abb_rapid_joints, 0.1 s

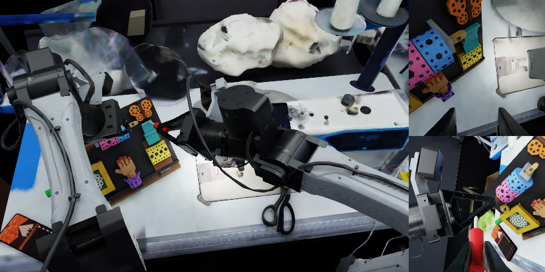R joints 46 78 69 -9 -11 66, 286 133 317, 51 80 -32, 13 -44 -89, 11. L joints 17 94 102 -82 27 15, 342 235 259, 37 -36 -85, -11 -93 35, 33. Camera -95 109 820, 58 -7 -81, -13 -99 0
T_ROB_R: MoveAbsJ [46.5,78.4,68.9,-9.1,-10.5,66.2], vmax, fine, tool0;
T_ROB_R: g_MoveTo 11.3;
T_ROB_L: MoveAbsJ [17.5,94.0,101.8,-81.7,27.3,15.5], vmax, fine, tool0;
T_ROB_L: g_MoveTo 33.2;

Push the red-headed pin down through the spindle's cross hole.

T_ROB_R: MoveAbsJ [47.0,86.7,77.6,-15.5,-6.4,69.5], vmax, fine, tool0;
T_ROB_R: g_MoveTo 0.0;
T_ROB_L: MoveAbsJ [19.0,94.9,101.4,-76.2,23.5,20.3], vmax, fine, tool0;
T_ROB_L: g_MoveTo 33.5;
